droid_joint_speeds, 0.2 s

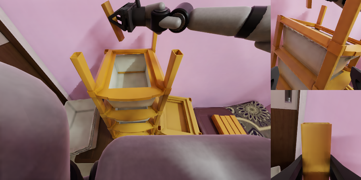R joints -81 36 -64 -103 76 0 -13, 530 145 649, 35 93 -5, 93 -34 17, 32. L joints -71 124 -118 -114 101 -46 -82, 239 333 475, 73 -67 14, -67 -68 29, 90. Torso joints 418. Base. Camera 64 59 721, 69 1 -72, 0 -100 -1

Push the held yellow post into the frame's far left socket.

[0.01, -0.28, 0.00, 0.14, -0.09, 0.00, 0.10, 0.77, 0.00, 0.00, 0.00, 0.00, 0.00, 0.00, 0.00, 0.00, 0.000, 0.000, 0.000, 0.00]
